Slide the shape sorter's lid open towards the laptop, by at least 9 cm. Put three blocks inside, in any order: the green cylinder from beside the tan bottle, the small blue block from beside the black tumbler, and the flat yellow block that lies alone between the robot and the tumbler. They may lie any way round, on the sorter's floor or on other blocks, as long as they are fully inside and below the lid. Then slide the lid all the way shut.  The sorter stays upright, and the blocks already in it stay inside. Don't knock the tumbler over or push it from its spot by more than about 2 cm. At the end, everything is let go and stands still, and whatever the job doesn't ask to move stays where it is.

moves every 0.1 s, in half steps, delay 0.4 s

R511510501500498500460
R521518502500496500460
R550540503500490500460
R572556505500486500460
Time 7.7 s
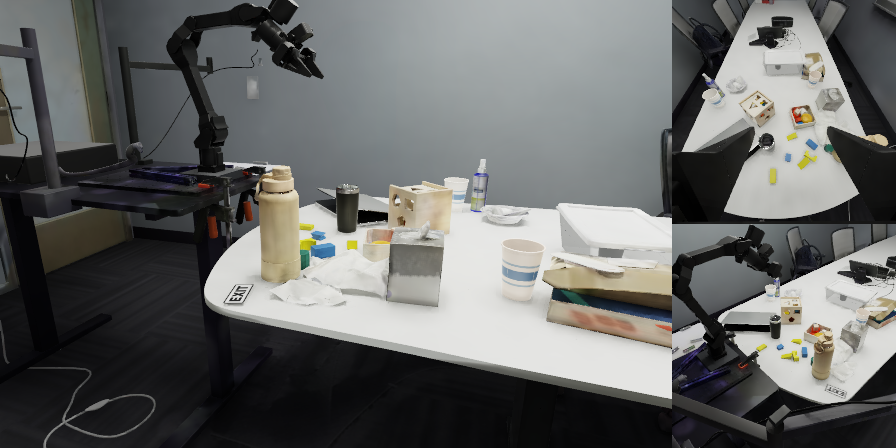C517 R487491570572564474467499406085

R589572505500484500471
R596574506500484500484
R597578507500482500500
R597576508500482500500
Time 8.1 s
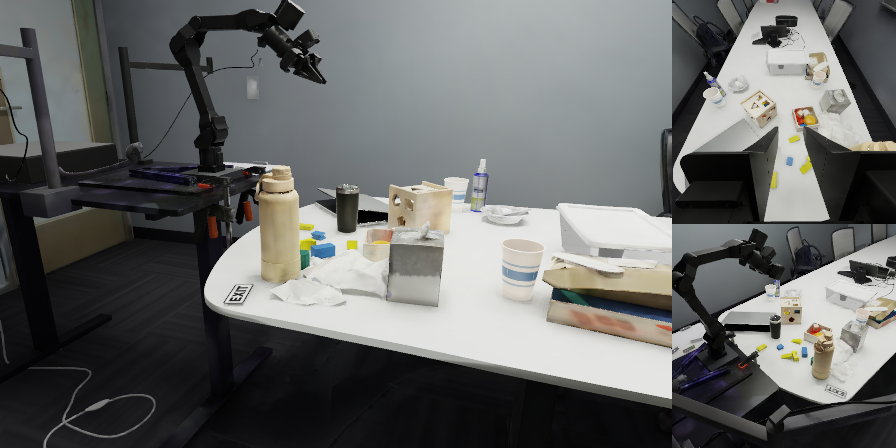C517 R493497570573564477471499404022

R597576507500484500500
R598574505500486500500
R598574505501486498500
R598574505501486498500
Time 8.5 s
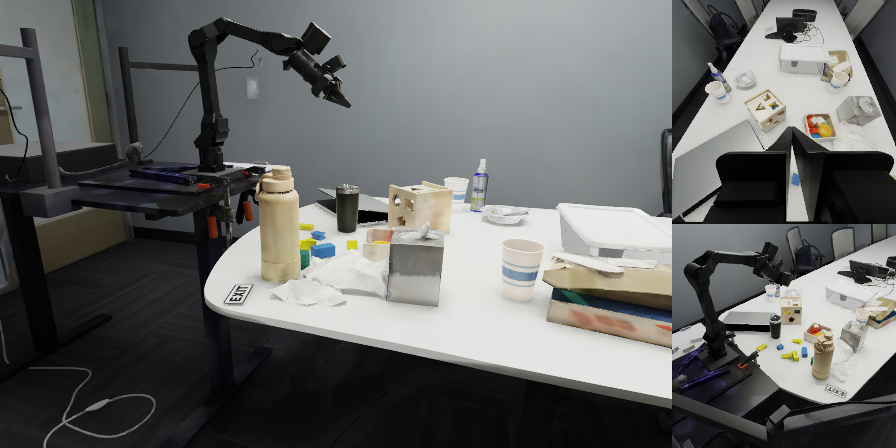C517 R514515572575565488484500401000

R597576507500486500500
R599576507498486499500
R597576507498488499500
R599574507500488500500
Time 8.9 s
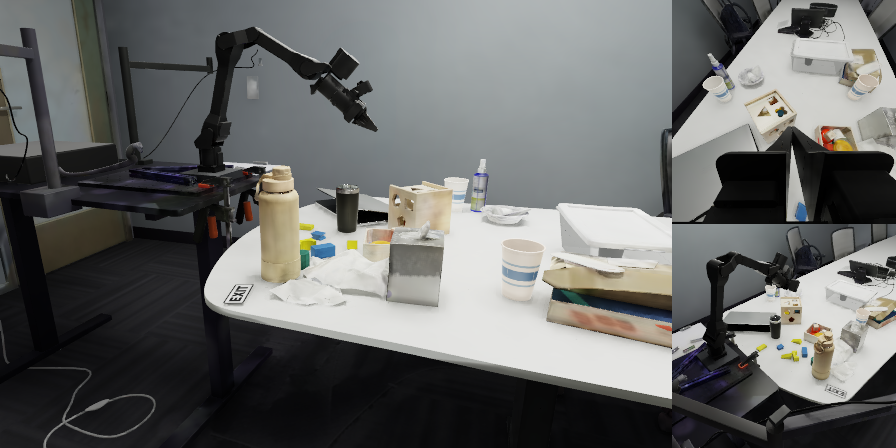C517 R531529573576565495493500400000

R596570506500488500500
R589568505500488500500
R573556506501490498500
R559544503501494498500
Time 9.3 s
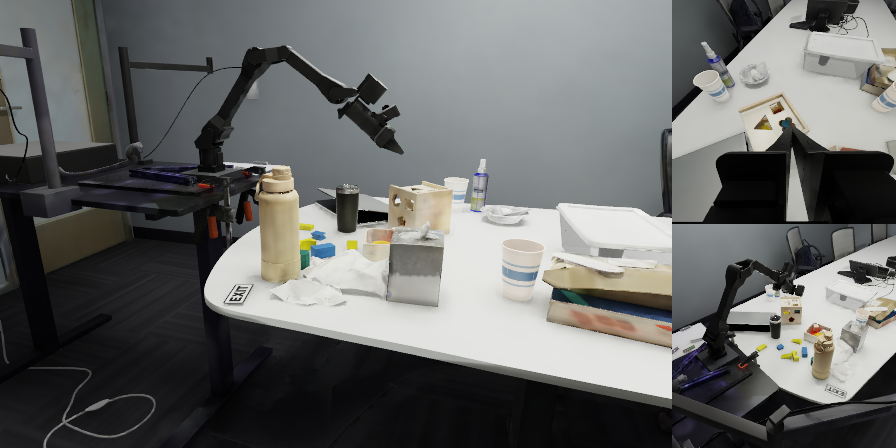C517 R551545575576565502502500400000

R539528502500496500500
R526516502
R512506499
R504500500
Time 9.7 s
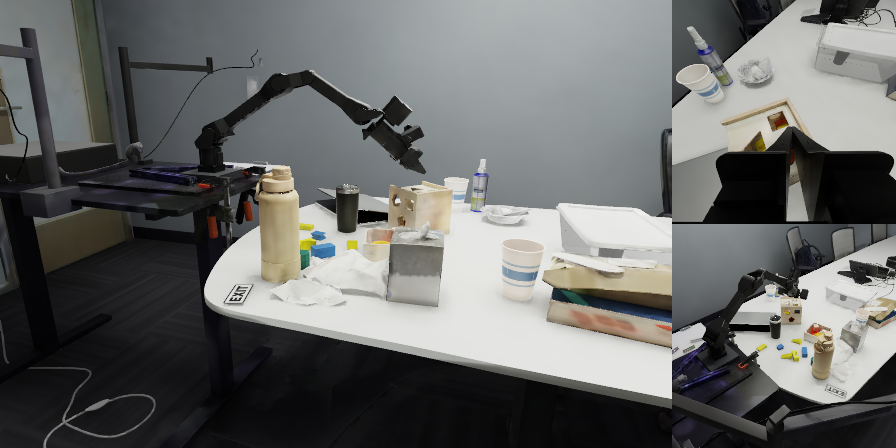C517 R567559576575565508509501400000

hold
R501496498
hold
hold
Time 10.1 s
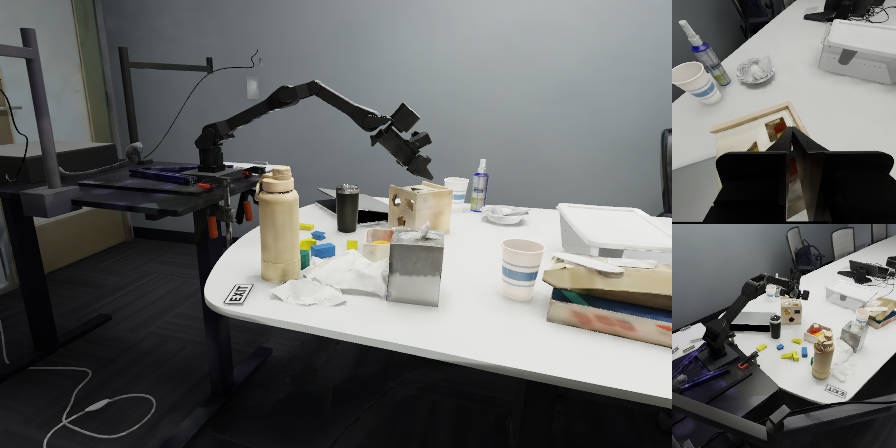C517 R571562576575566509511501401000

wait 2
R500512500500498500500
R499524502499498502500
R499536502500498504500
R497546501
R497538501498498504500
R497532501
R497524501
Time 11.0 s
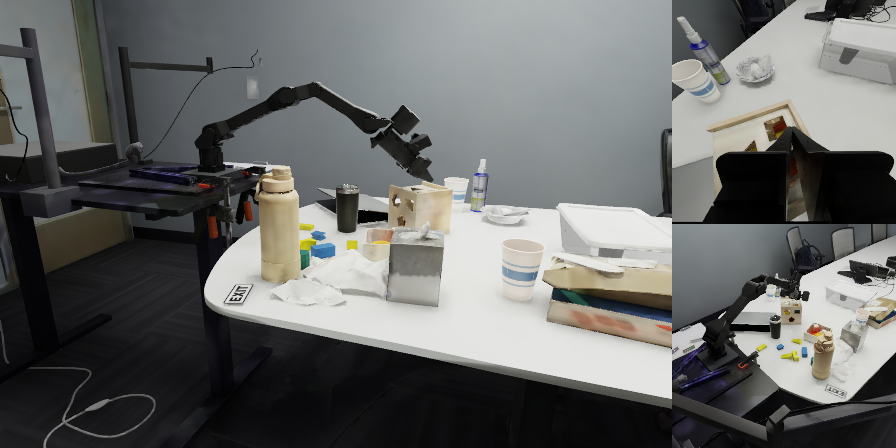C517 R571565576574566509511501401000

R497518501
R493516505
R488516514
R478516531
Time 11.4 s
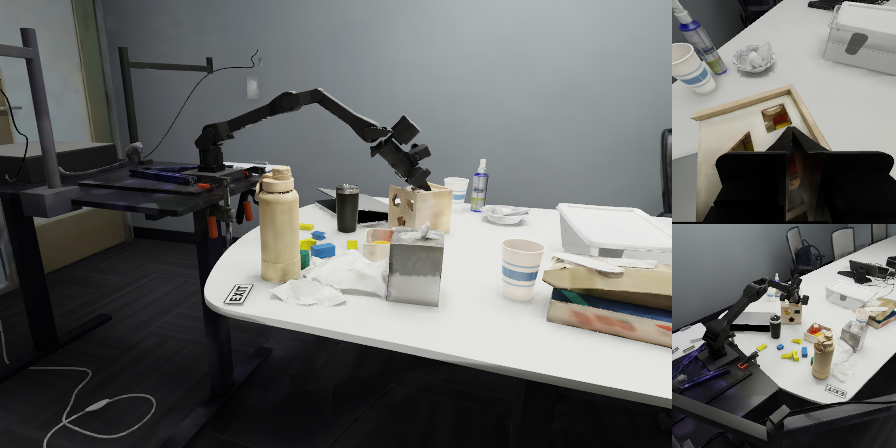C517 R571571576573568509513500401000

R470514546
R465516556
R463516560
R461516559
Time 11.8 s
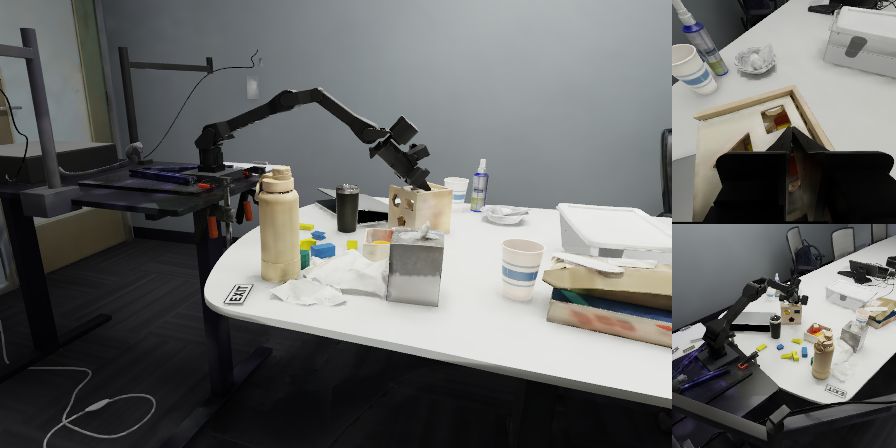C517 R570571578574566509513500401000

R462516562
R467514553
R472512542
R478514529
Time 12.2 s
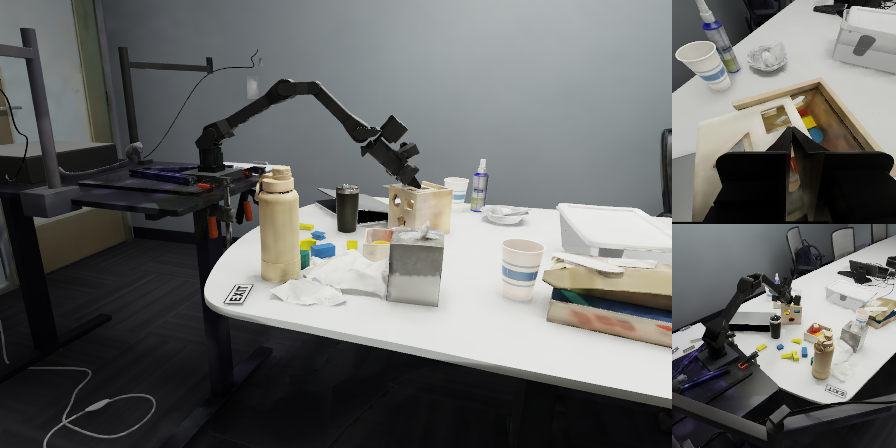C517 R564571589574566509513499401000

R484514519
R488516510
R492514503
R494514499
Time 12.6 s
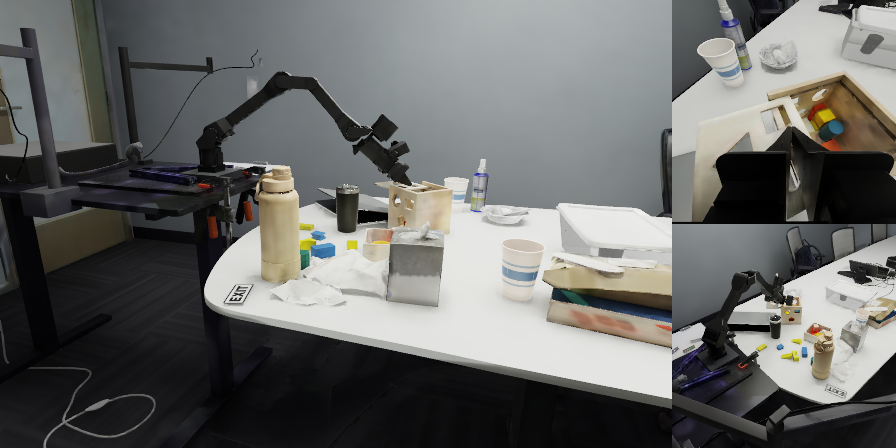C517 R559571598575566509513499401000

R494514499
R495514502
R495514502
R494514499
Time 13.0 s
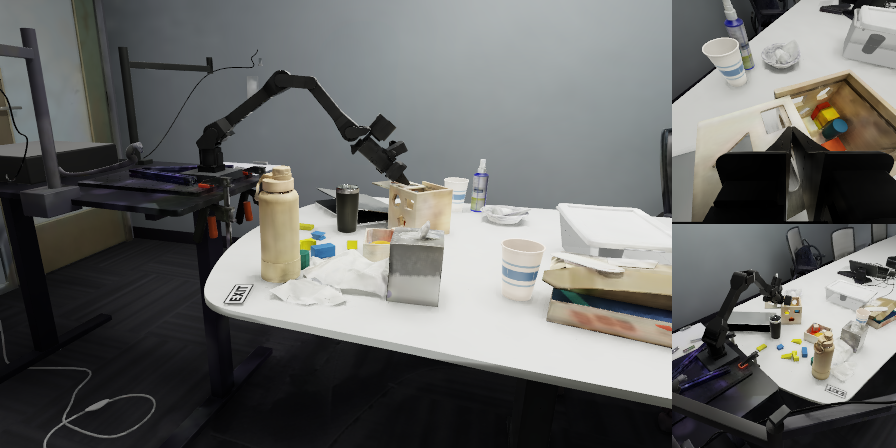C517 R558571600575566509513499401000

R496512500
R494514499
R494512499
R494516499
R483508489503504504540
R475502478502510505540
R452486453503520508540
R433472433503528508520
R421458417502536505500
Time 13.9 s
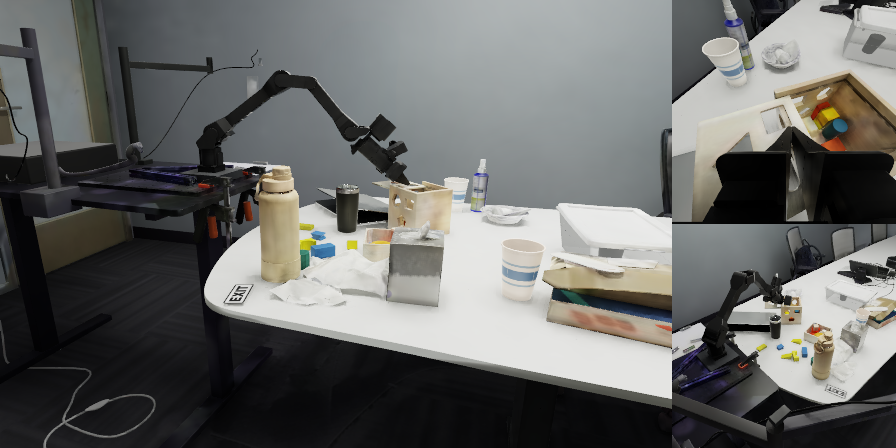C517 R558571600575566509513499401004

R419450412502540505500
R416450409504542506500
R416450409504542506500
R415462410502542505500
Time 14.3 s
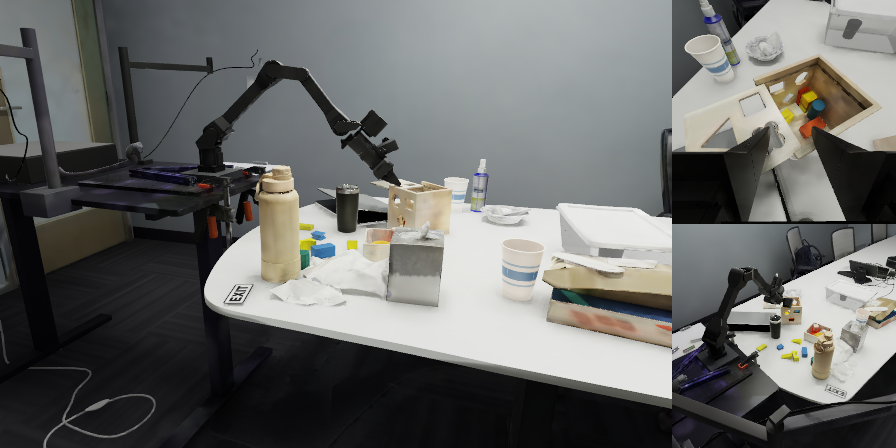C517 R547568590572570500498501400048

R416472413502542505500
R415492415504544506500
R417502416504544506500
R419522417504546506500
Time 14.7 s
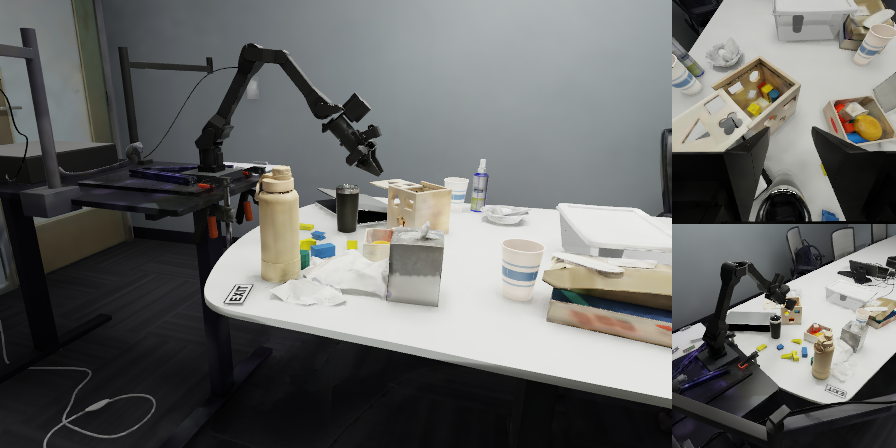C517 R531557573566572480470502405048

R419536417504546506500
R421554417504546504500
R421564417504546504500
R422572420504548504500
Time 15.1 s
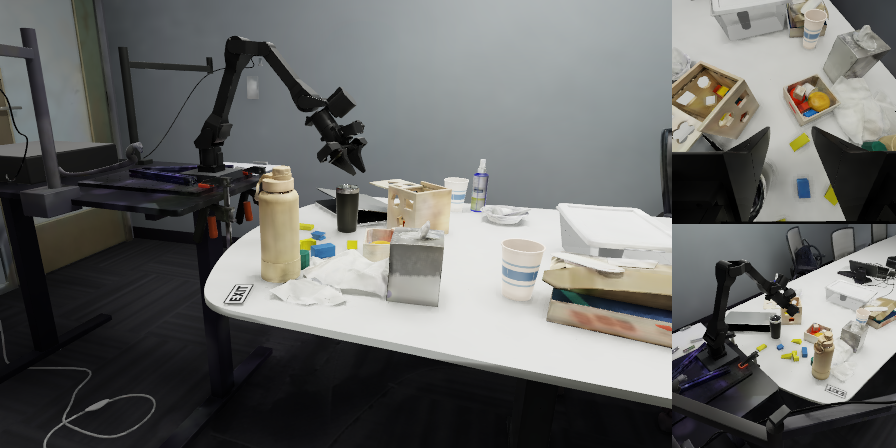C517 R514555555554575463442501418048

R420572419504550504500
R421572422504548504500
R424568424504546504500
R438556437504538502500
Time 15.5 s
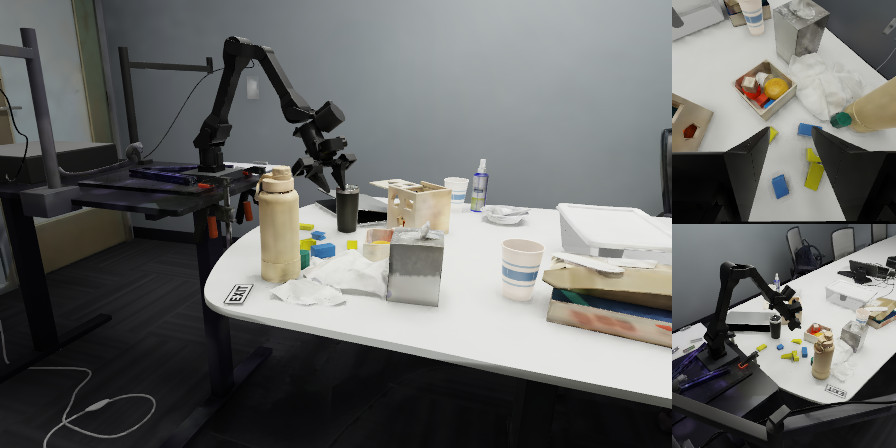C517 R498566539537578450419500441048

R452546449504530502500
R470530467502520501500
R479520478502514501500
R489508490500506500500
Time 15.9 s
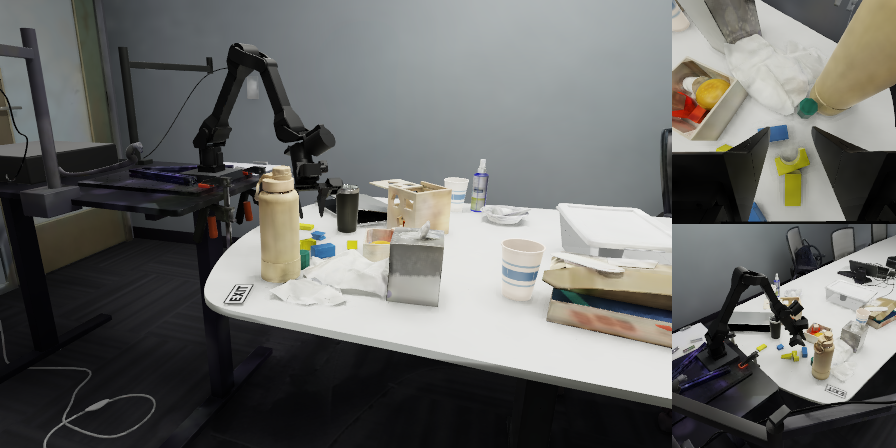C517 R483579524517580443405499470048

R496504496
hold
hold
hold
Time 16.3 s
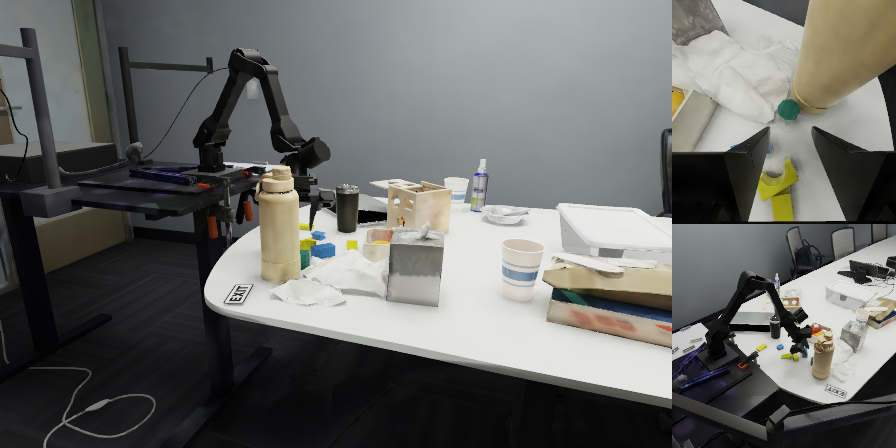C517 R477585518509581442401498483048

R502516492
R507528486502504501500
R511542474500506500500
R512552468498508499500
R505548473498508499500
